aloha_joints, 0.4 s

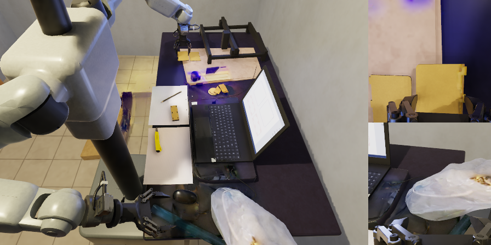R joints 44 -62 -106 138 41 -19 -17, 301 -331 202, 80 22 -56, 27 -96 1, 89. L joints 138 8 -66 -62 -6 -14 50, 296 722 45, 0 7 -100, -99 -13 0, 72. Camera 345 -538 901, -2 62 -78, 100 3 0
[2.416, 0.135, -1.155, -1.088, -0.097, -0.241, 0.866, 0.80, 0.761, -1.079, -1.847, 2.416, 0.719, -0.331, -0.302, 1.00]

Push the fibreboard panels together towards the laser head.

[2.485, 0.185, -1.140, -1.012, -0.149, -0.282, 0.818, 0.68, 0.761, -1.079, -1.847, 2.416, 0.719, -0.331, -0.302, 1.00]
